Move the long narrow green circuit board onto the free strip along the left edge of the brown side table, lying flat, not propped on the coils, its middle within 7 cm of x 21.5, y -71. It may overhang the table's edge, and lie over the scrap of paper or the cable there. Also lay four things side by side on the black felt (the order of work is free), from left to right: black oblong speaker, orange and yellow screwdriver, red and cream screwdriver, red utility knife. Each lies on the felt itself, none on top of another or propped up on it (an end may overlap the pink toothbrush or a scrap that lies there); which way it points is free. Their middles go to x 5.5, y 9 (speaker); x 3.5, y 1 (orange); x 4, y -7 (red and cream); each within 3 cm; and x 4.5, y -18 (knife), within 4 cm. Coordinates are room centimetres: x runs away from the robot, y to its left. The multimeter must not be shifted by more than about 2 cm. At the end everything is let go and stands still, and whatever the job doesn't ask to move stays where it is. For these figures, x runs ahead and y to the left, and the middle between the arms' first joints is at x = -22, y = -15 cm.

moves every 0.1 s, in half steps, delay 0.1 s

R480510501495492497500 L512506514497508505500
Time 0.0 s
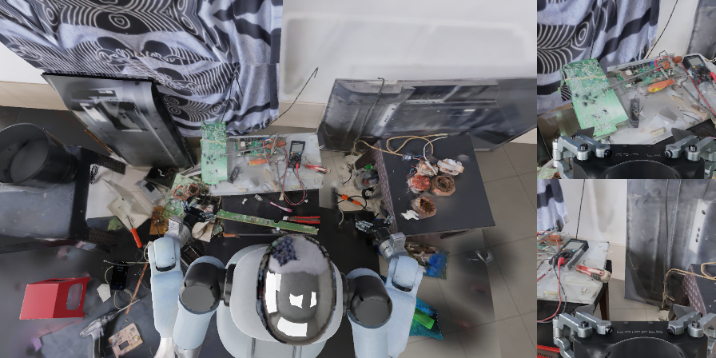C572 R601780311486557581598498519104e583743164 L440782320532558575593497463104e433745176

R457520503493482496500 L521512526494514510500
R439526505490476494492e576474506 L530510538493520512491e399504558
R435532504488474493492e588472513 L534512543491522513491e385498574
R442528500488476495494 L530512536493520512493
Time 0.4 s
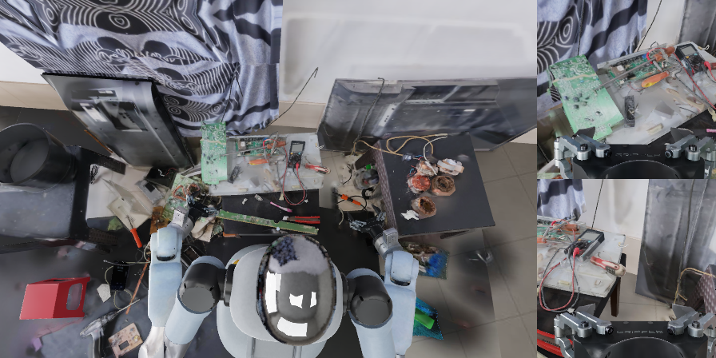C572 R590785312477563574594495534098e593741166 L446785326536565567587501451097e417743186

R445526502490478494494 L530512536493520512492
R437530505490474492495 L532518537489524515494e329392617
R444526506490478494500e578488540 L525524525489522515500
R445526503490478494494e580486548 L523524525489522515493
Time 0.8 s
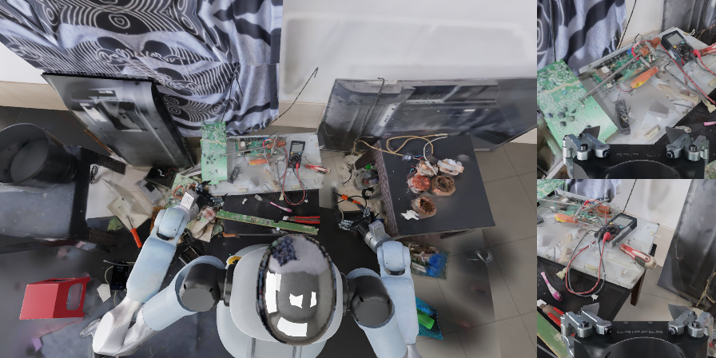C572 R579790312468569565587494549092e608739173 L452787333539572557579506439089e390730207

R438532501488474493495 L528518538489522515494e413410646
R445526503490478494500 L522514538492520517500e433412636
R447526501492478494494 L521516534491520515493
R439532497490476492495 L526516539491522515494
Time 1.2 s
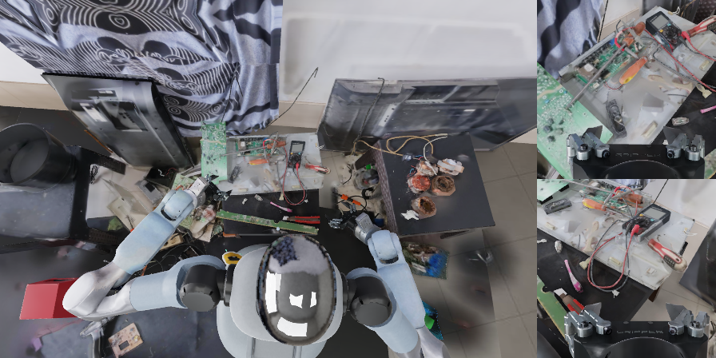C572 R567796313462575554578495563086e625735188 L458791339540580545568507427082e377716232

R445532495489476490500e621422628 L519510543494520516495e490458616
R447532493491476490494e592432638 L523510542493522514493e500456614
R441532494491476490495 L522510548492524517494e507450624
R443532494491478490500 L523512550490526519500e516428645
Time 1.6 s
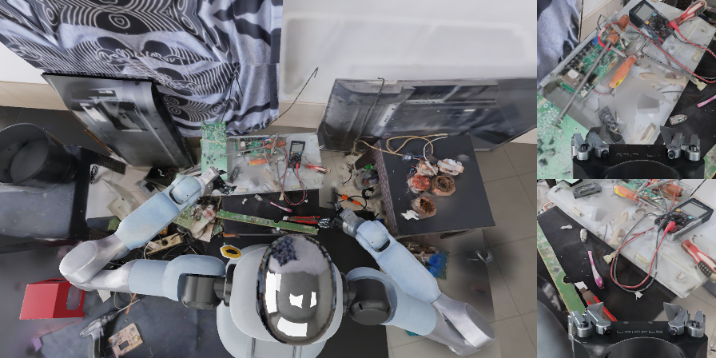C572 R554803311458581541566496575079e644723213 L464794344540584537559507419073e376709251

R445530495493478489494 L521512559489530523493e529410664
R443532494493476487495 L519514567488534528493e543400677
R440534492493474487500e501466669 L513514575488536534495e555392686
R438540491492472484494e486460689 L502514582489536538493e569386683
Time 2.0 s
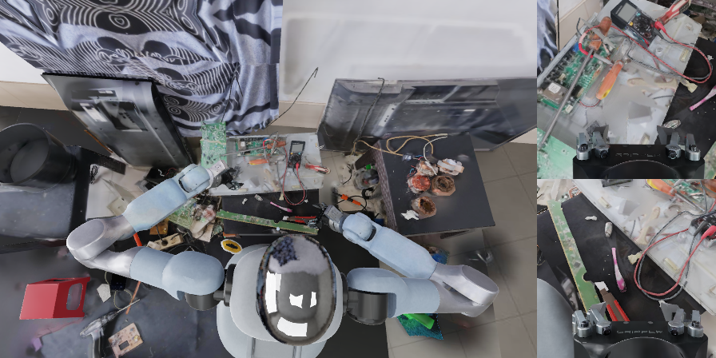C572 R542808309457585531555497583075e648718241 L473797348542587526547504412066e381703270

R434544490493470481495e469458704 L491510587491534539494e577390668
R435548489495468479500e449456707 L487504586492530535500e581404641
R466536496498478482500e457458649 L487494561501514518500
R473528501499482486494e453472609 L501506535499510511494
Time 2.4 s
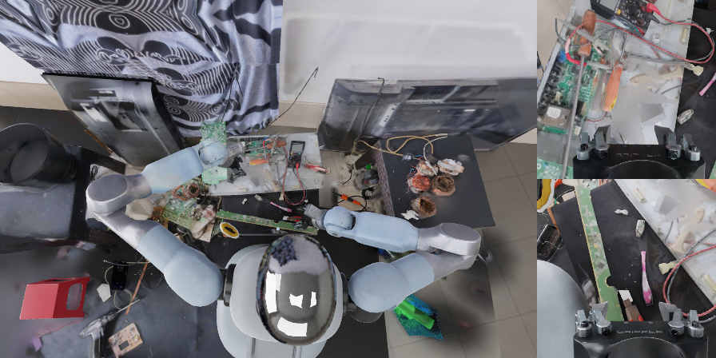C572 R530815306460589520540497591070e641714270 L475799360528595514528506404061e393690295

R455532493495482487494 L516512529493516512494
R444530489495480489500 L524508539493518512495e572458573
R464522497498486492500 L512504532496510509500e558454551
R472520497498488492495e448484563 L503504528498508509494
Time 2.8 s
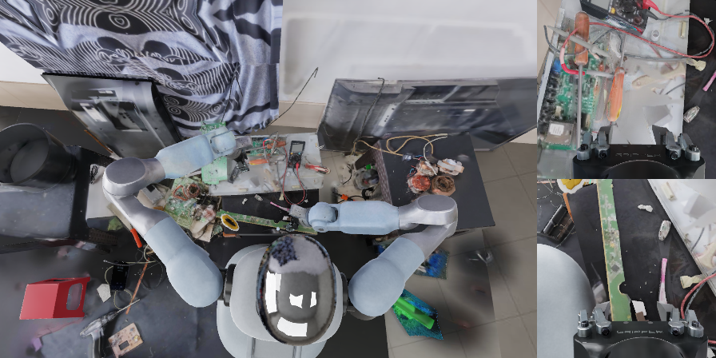C572 R520820304464593513529498596065e629712290 L479801365523597506517502402054e403686306

R472520497498490492495e443482562 L506504523498508507494
R473516499499490494500 L510504522498508507500
R481514499499492494500 L507502521497506505500e546468528
R484512500499494496500e458480537 L506502517499506504500e543464524
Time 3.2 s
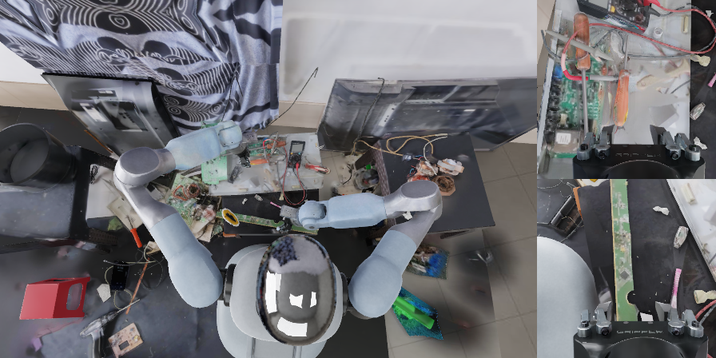C572 R514823302468594508522499598060e620709300 L482803367520598501512499401049e411682311

R486508501500494498500e458470539 L497500519501504506500
R493508504501496496500 L499500513
R494508501499498496500 L501500510499502502500
R491506498500496498500e464472528 L504502507e533474514
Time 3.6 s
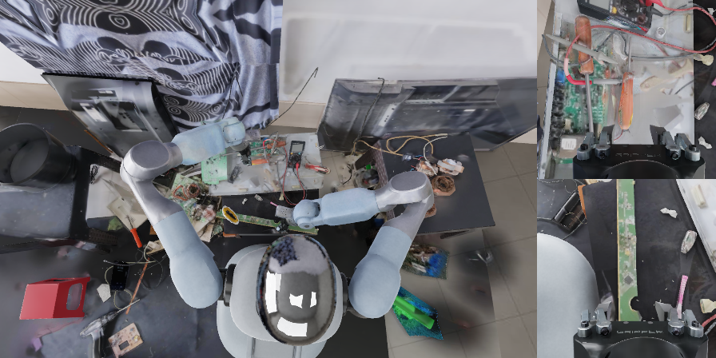C572 R512825302469595507519499598060e613706306 L482803370517599501509499400049e417678315

R491506498e457462534 L504502507500504502500e536470514
R495504505501496498500 L495498512501504504500
R499504504 L497498511
R499502502e479482514 L500498506
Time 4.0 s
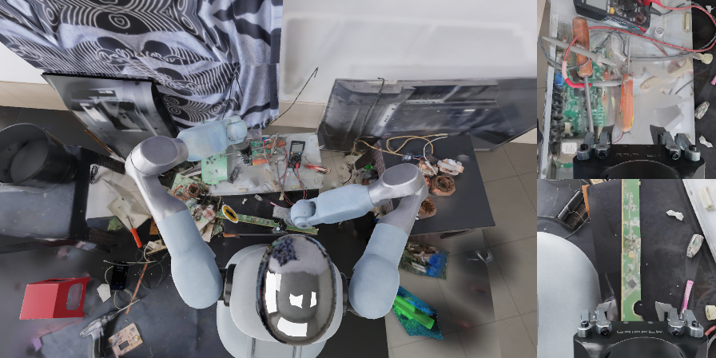C572 R510826301469595506517500599060e607702310 L482803371516599500507499400049e421675317

Re482482511 Le511490501
R501500506 Le509490502
R503502503 L497496505
L499496504
